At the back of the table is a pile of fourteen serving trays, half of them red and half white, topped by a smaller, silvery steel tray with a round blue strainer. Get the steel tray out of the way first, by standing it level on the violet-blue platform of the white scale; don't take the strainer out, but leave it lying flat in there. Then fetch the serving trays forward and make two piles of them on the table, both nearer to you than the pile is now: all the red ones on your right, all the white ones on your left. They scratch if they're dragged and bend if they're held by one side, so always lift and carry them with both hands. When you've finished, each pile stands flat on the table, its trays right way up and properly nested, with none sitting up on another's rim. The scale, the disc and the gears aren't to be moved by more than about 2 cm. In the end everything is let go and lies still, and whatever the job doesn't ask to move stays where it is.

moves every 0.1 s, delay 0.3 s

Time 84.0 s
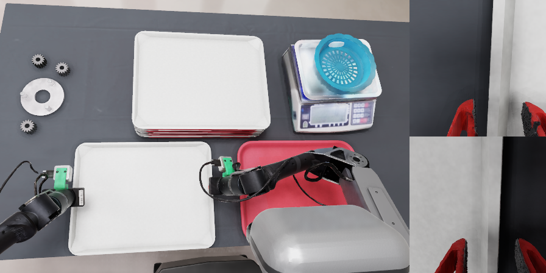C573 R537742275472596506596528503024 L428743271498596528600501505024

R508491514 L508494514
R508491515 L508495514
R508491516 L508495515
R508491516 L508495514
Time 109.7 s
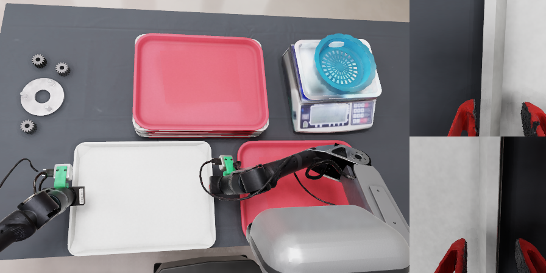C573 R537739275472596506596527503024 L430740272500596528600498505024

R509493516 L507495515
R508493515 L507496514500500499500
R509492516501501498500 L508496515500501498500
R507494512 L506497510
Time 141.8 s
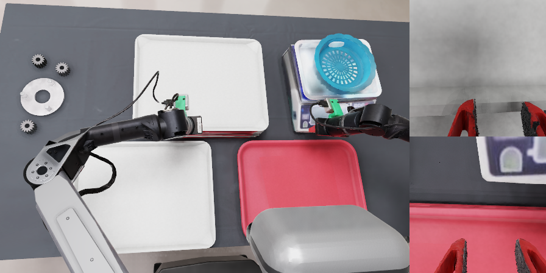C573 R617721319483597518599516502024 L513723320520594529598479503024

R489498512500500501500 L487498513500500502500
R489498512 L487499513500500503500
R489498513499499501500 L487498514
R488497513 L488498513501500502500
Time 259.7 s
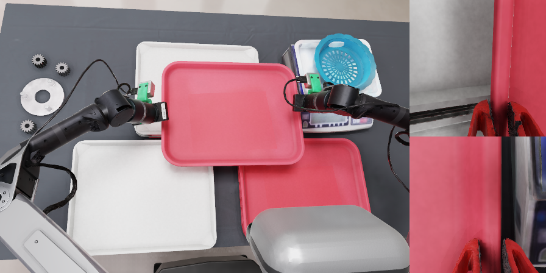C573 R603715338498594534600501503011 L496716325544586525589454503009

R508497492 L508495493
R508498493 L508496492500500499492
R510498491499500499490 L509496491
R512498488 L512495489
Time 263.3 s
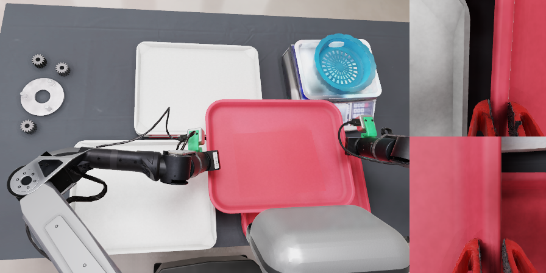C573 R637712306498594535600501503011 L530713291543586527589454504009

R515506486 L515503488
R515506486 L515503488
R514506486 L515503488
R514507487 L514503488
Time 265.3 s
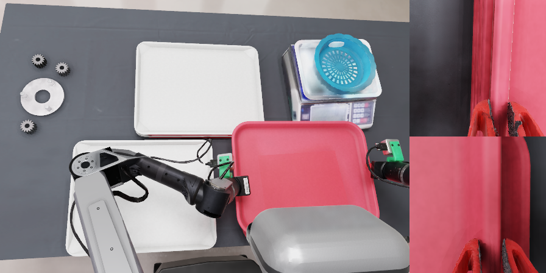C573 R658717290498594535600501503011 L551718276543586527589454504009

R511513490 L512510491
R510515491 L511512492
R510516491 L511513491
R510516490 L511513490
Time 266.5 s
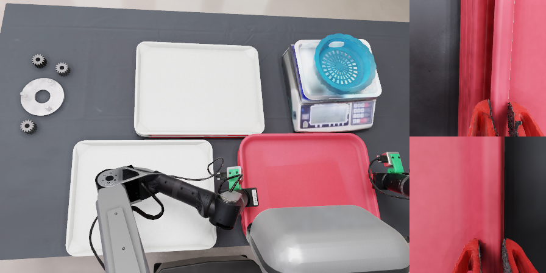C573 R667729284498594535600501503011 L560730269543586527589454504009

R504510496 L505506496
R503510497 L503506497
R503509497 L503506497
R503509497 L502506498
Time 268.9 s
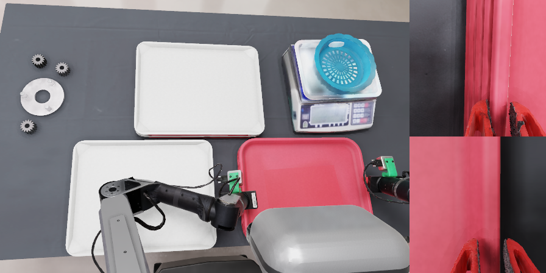C573 R669738283498593535600501504017 L562738268544586527588453503017

R501503497 L501501498
R501501498 L501501498
L501501498
hold
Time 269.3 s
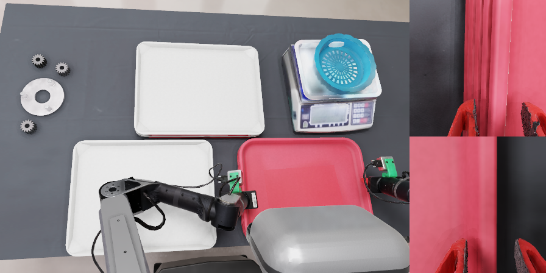C573 R669738282498594535600500503024 L562739268544586527588453503024

hold
hold
hold
R499494500 L499494500
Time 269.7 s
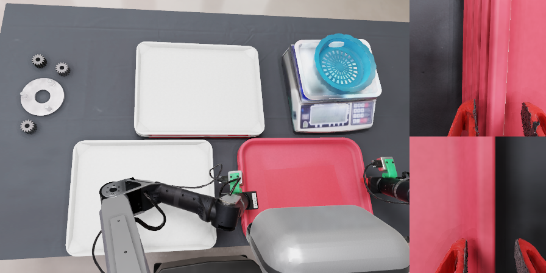C573 R669738282498594535600501503024 L562739268544586526588453503024

R498488501 L499488501
R498485503 L498485503
R497486505 L496487507
R493489507 L492491509
R493493506 L493495507
R491495507500499501500 L491497509
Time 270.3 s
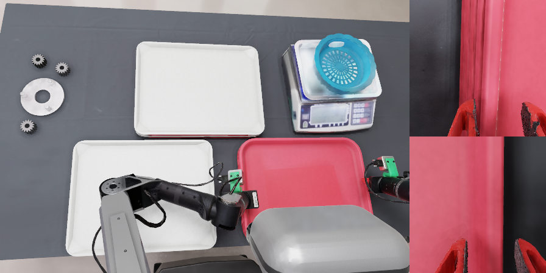C573 R668735282498594534600501503024 L561735269544586526589454504024

R488496509 L491498509500500501500
R486495511 L488499513
R485495511 L487499514501500502500
R485495511499500501500 L486499514
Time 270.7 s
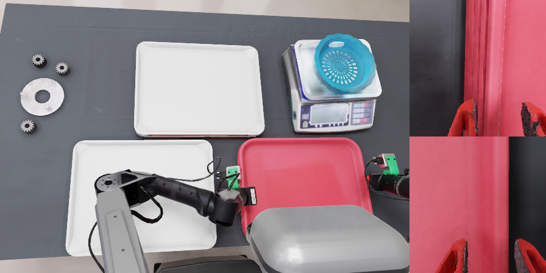C573 R666733284498594534600501503024 L559734271544586526589454504024

R484495511 L487499515
R484495512 L487500514500499502500
R484495511501499502500 L487500514
R489496507 L492499510
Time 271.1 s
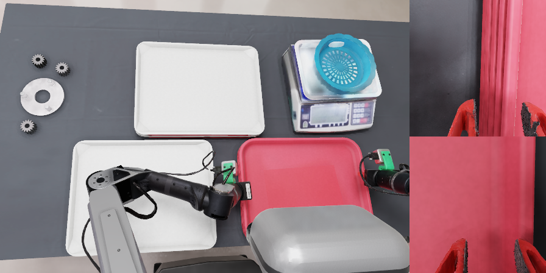C573 R661732287497595532600502503024 L555733275543587526589455503024

R490496508 L491499510
R489496509499500501500 L490500510501500502500
R486495511 L487500514
R486495512 L487500514
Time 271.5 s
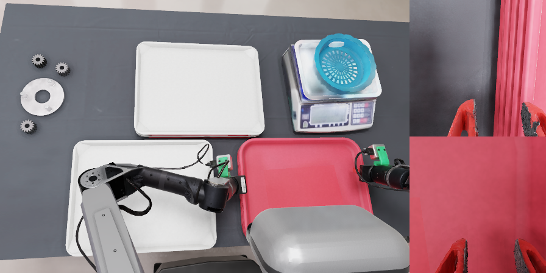C573 R657731290496594533600503503024 L552734279541587526590456504024

R487495512500499501500 L486500514500500502500
R486495511 L486500514
R487495512 L487498515501499502500
R487495512500500501500 L487499514
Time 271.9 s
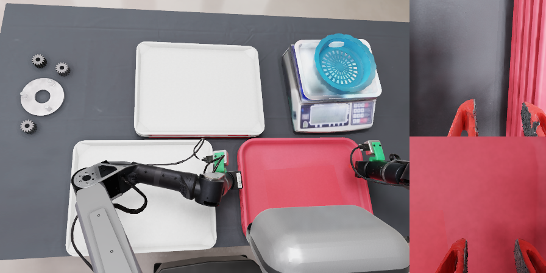C573 R653730292494595531600505503024 L548734282540588526591458503024

R491497508 L491499509
R492497509 L491500509500500502500
R491496509500500501500 L490499511
R488495511 L488499514501500502500
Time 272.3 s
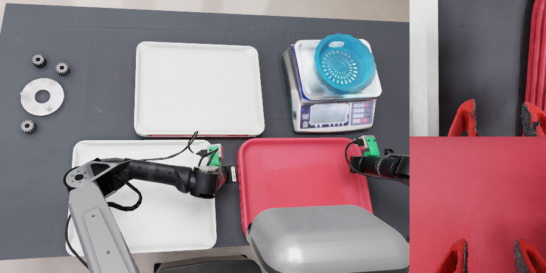C573 R647728296492595531600507504024 L543734287538589527592460504024

R488495512500500501500 L486499514
R488495512 L487499513500499502500
R487495512499500501500 L487499514
R487495512 L488499514501500502500
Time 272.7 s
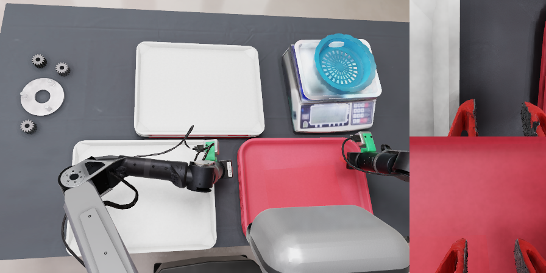C573 R644727298491595530600508504024 L540734290536589527592462503024

R487495513500499501500 L487499514
R491497509 L491499509
R492497509500500501500 L491499509500499502500
R491496509 L490499510
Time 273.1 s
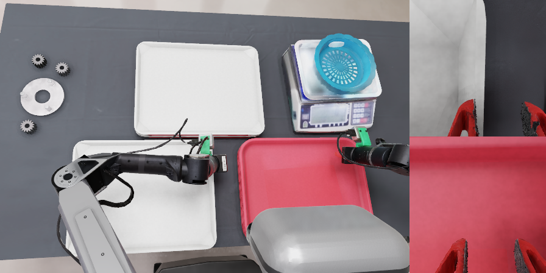C573 R639726302489595529599510504024 L536734295534590527593464502024

R489495511500500501500 L489498514501500502500
R487495512 L487498514501499502500
R488495512499500501500 L487499513501499502500
R487495512 L487499513500499502500
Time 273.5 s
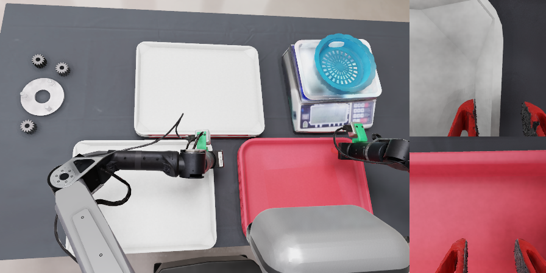C573 R636725305488595528599511504024 L533734298532591527594466503024

R488495513500500501500 L488499513500500502500
R487495512500499502500 L488498514501500502500
R492496508 L492498509
R492496509 L491498509500499502500
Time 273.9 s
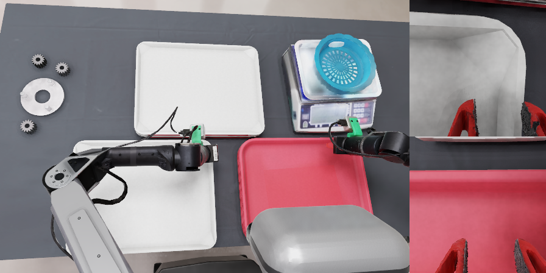C573 R632724308487595527599513504024 L528734302529592527595469503024

R491495510499500501500 L490499510
R488495512 L488498514501500502500
R488494513500500501500 L487499513
R487495512 L488499513500499502500
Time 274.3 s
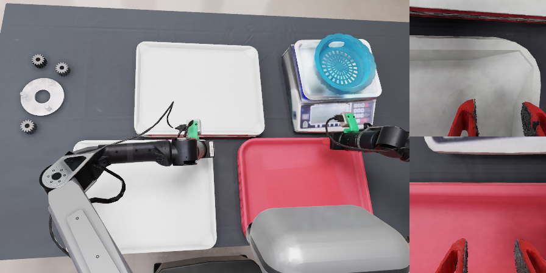C573 R629723311485595526599515503024 L525734305527592527596471503024

R488495512499499501500 L488499513500499503500
R488495512 L488498514
R488494513500500501500 L489498513501500502500
R491496508 L491498509
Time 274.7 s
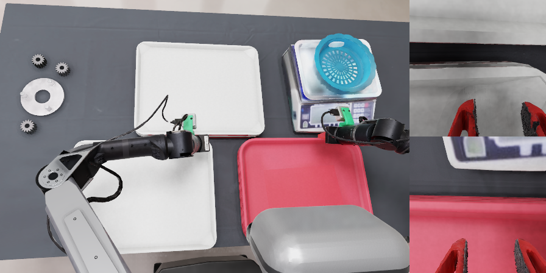C573 R624722315483595524598517503024 L520734310524593527596474503024

R492497508500499501500 L492498509
R491498510 L490498510500500502500
R489497512499500501500 L487498513
R486497512 L488498513500499502500
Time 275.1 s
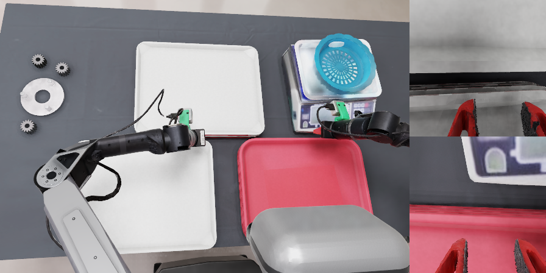C573 R620721318481595524598518503024 L517734314523594527597476502024

R487497513500499502500 L487499513500499502500
R487497512 L488498513501500502500
R488497512500499501500 L488498513501500502500
R487497512499499501500 L488498513500499502500
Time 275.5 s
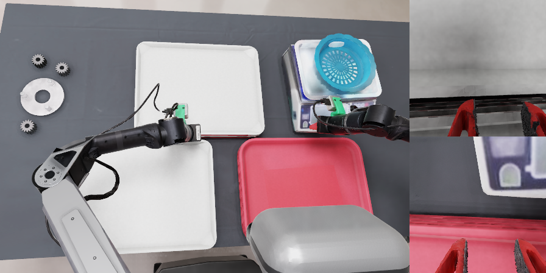C573 R617721322480595522598520503024 L513735317520594527598479503024

R490497509 L492498509
R491497509500500501500 L493498509
R490498510 L492498510501500501500
R488498513500499502500 L489498512501500502500
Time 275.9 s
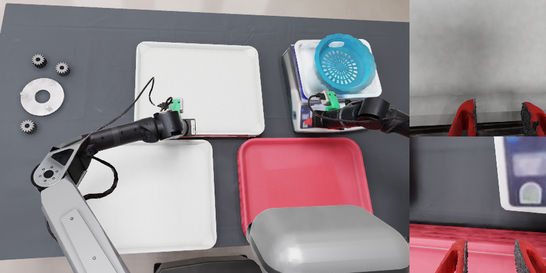C573 R613720326478595521598522503024 L509735322517595527598482503024

R486498513 L488498513500500502500
R487498513500499501500 L488498513500500502500
R487498512499499501500 L489498513501500502500
R487498513499499502500 L490498512501500502500
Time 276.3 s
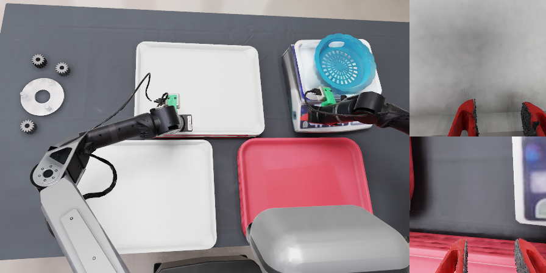C573 R610720329477595520597523502024 L506735325515595527599483503024

R487497513 L490498512
R490497509 L495498509
R490499508500500501500 L494498509500499501500
R490502510 L493498510
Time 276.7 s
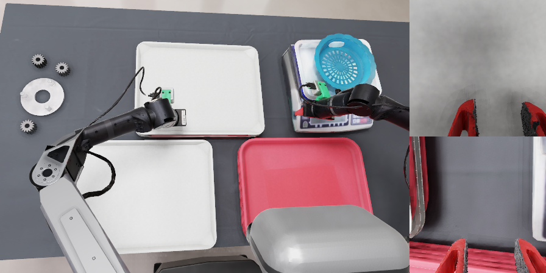C573 R606721333475595519597525502024 L501735329512595527599486503024

R489503512500499501500 L491498512500500502500
R488504511 L490498513
R488505510499499502500 L491498513501500502500
R487505510 L491498513
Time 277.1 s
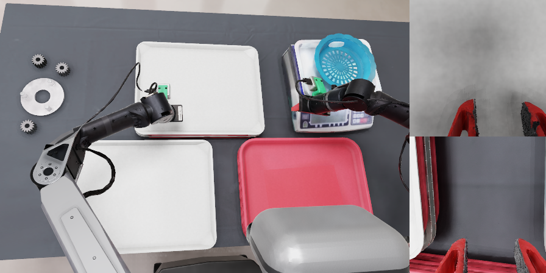C573 R603721337474595519596526502024 L498735332511596527599488503024

R488505510 L491498512500500502500
R487505511499499501500 L490498512
R490503506 L495497508
R491504507 L494497509501500501500
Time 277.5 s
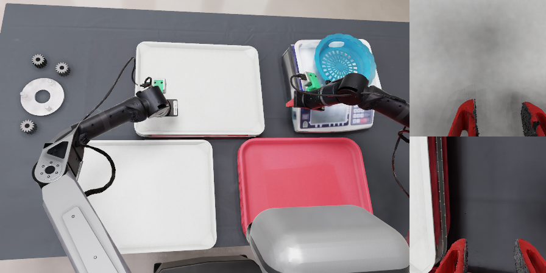C573 R599722341472594518596528502024 L493735337508596527600491503024

R490505508500500501500 L493498510
R489506510499500502500 L491498513501500501500
R488506510 L490498513500500502500
R488505511 L491498513
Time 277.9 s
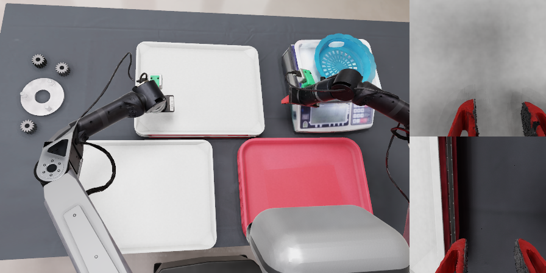C573 R596724344471594517596529502024 L490735340506596527600493503024

R487505510 L492498512
R486505510499499501500 L491498512501500501500
R487506510 L491498513
R490504507 L496497509
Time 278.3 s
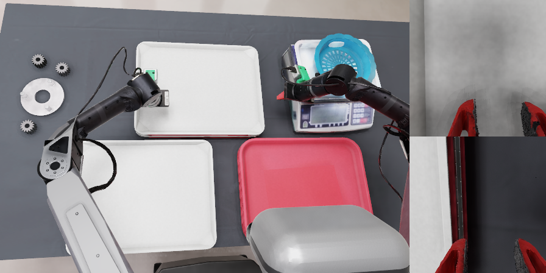C573 R593726348470594516595530501024 L486735344504596527600495503024

R490504506500499501500 L496497509500500501500
R490505508 L493498510
R490506511499500501500 L491498513
R488506510 L491498513500500501500
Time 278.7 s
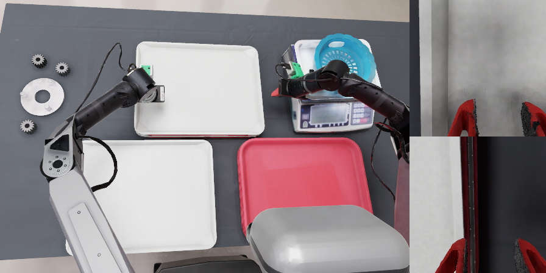C573 R589728352469594515595531502024 L482735348503596527600496503024

R487506510 L491497513
R487506510500499501500 L493497512501500501500
R488506509 L493497512
R489505508499499501500 L494498511
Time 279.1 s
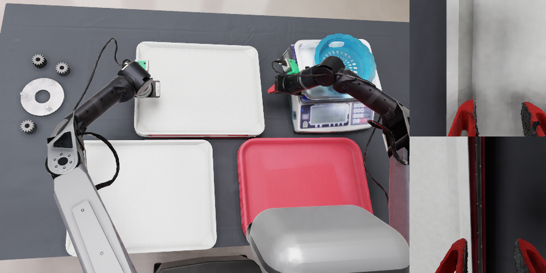C573 R587730356468594515595532501024 L478736352501596526600498502024

R489505507 L495498510
R490505506 L496498508500500501500
R491505505 L497498507
R492504504 L497498507
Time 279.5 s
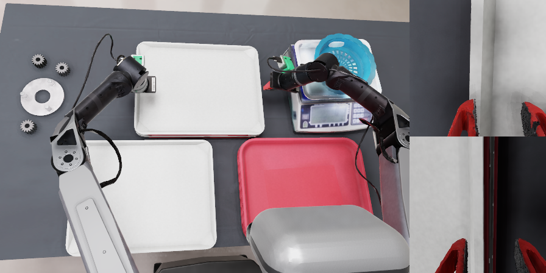C573 R584732360467593514594533501024 L474736356500596527600499503024

R493504504499500501500 L497498507
R493503504 L497498507
R495502503 L499498505
R495503501 L500500503
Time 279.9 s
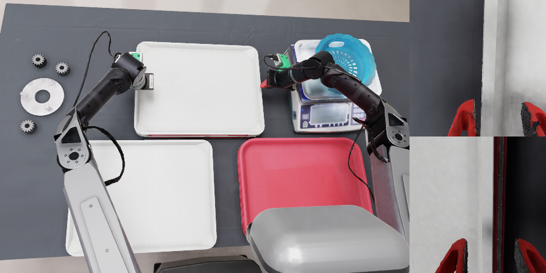C573 R582734361467593513594534501024 L472736358499596526600500503024

R496504500 L500501503
R497505501 L500502503
R497505501 L501502502
R497504500 L501502501
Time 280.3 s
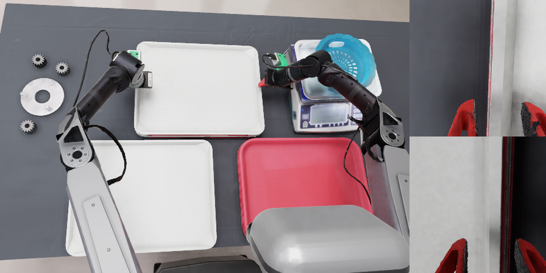C573 R581735363466593513594534501024 L471736359499596527600500503024

R497504500 L501503501
R498503500 L500503501
R498502500 L501503500
R498502500 L501503500
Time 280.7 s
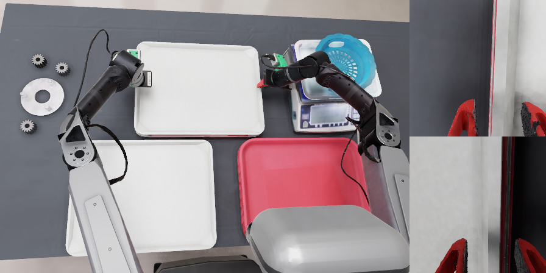C573 R580736363466593513594534501024 L471737360499596527600500503024

R498502500 L501502500
R499503500 L501502500
R498503500 L501503500
R499503500 L501503500
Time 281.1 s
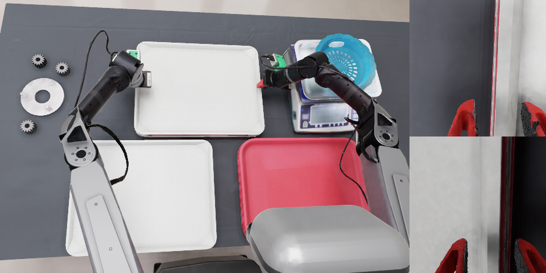C573 R580737363466593513594534501024 L471738360499596527600500503024

R498503499 L501503500
R498503499 L501503501
R498503499 L501503500
R499503500 L501503500
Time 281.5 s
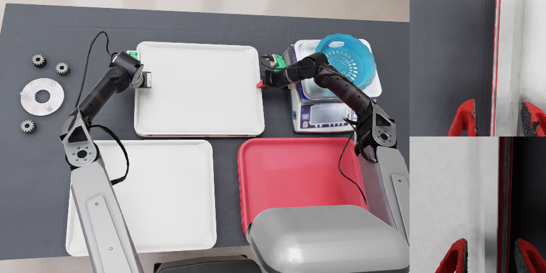C573 R580738363466593513594534501024 L471738360499596527600500503024

hold
hold
R498500499
hold
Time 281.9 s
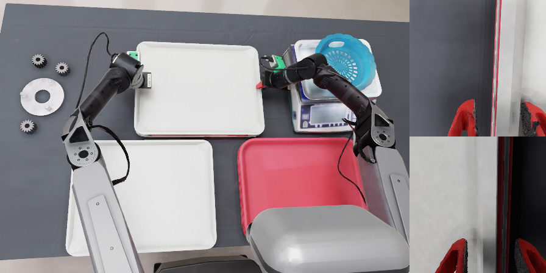C573 R580739363466593513594534501024 L471739360499596527600500503024

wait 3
R499500500500500500476 L500500500500500501476
R500500500500500500476 L500500500500500501476
R500500500500500500488 L500500500500500500488
R501500500500500500493 L500500500501500500491
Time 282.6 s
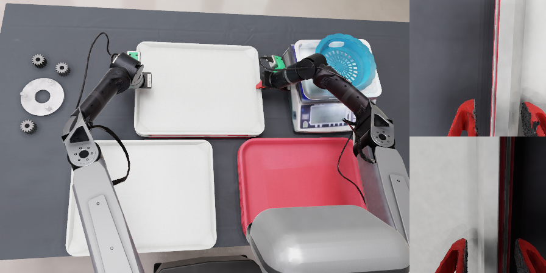C573 R580739363466593513594534501018 L471739360499596527600500503018

R501500500500500500493 L499500499500500500490
R500500500500500500493 L499500499500500501490
R500498500 L499498500
R500495500 L499495501
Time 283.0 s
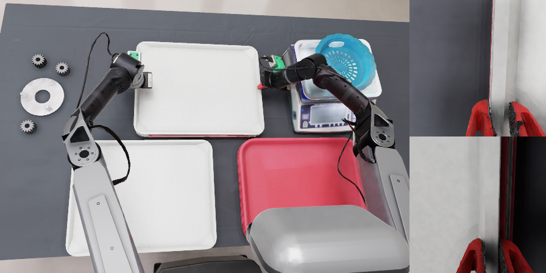C573 R580739363465593513594535501007 L471739360499596527600500503010

R500490500 L500490501
R500487501 L500487500
R501482502 L499482501
R500478504 L499478503
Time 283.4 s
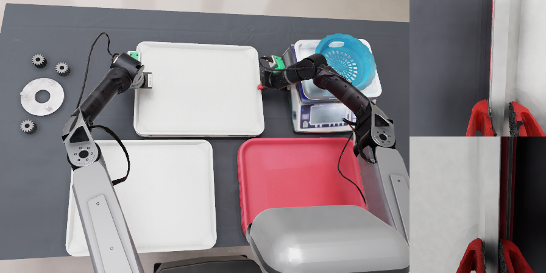C573 R580739363465593513594535501007 L471739360499596527600500503010

R501482504 L499483504
R501488504 L500490503
R500494502 L500495502
R500495502 L500496502
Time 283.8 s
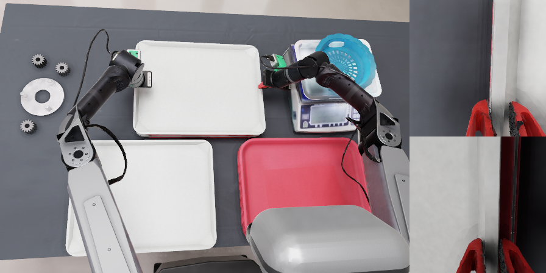C573 R579734362465593512594535501007 L471735360499596527600500503010

R500495502 L500496502
R500495502 L500496501
R500495502 L500496502
R500496502 L500497502
R500498501 L499498501
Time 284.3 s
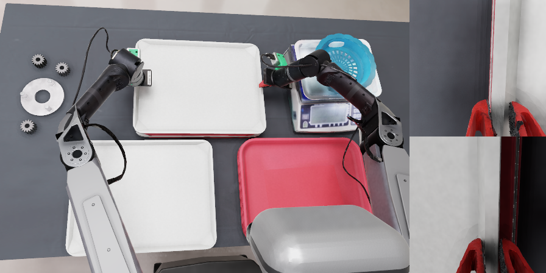C573 R580734363466593512594535501007 L471734360499596527600500503010

hold
hold
hold
R497499495 L497499495
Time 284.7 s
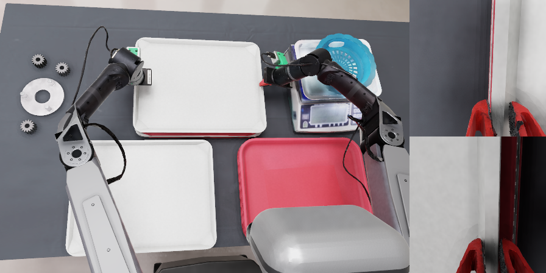C573 R579733363466593513594535501007 L471733360499596527600500503010

R494498490 L494498489
R493497487 L493498486
R494498487 L492498487
R495498487 L492498487
R495498487 L492498487
R495499488 L492498487
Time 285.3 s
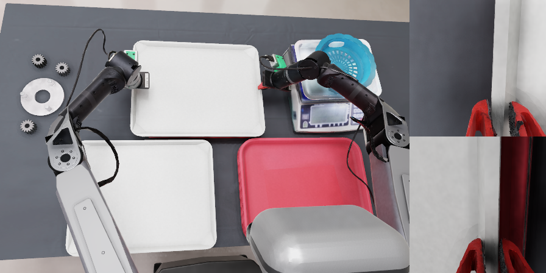C573 R578732359466593512594534501007 L469733356499596527600500503010

R495500488 L492499487
R494501487 L492501487
R494502486 L492501486
R494503486 L492502485
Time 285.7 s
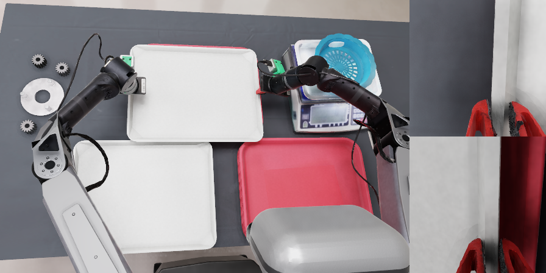C573 R575731353466593512594534501007 L467731351499596527600501503010

R493503485 L491502485
R493503485 L491502485
R493503485 L492502484
R494503485 L492503484
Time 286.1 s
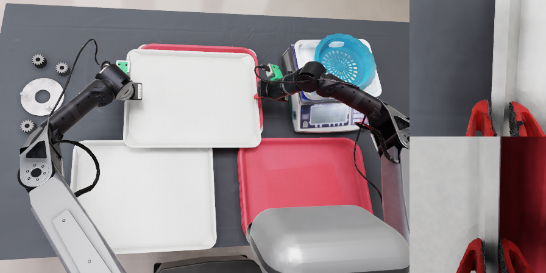C573 R572730348466593513594534501007 L464731346499596528600500503010

R496503490 L494503489
R496503490 L494503489
R494502488 L494502487
R493503485 L493502485
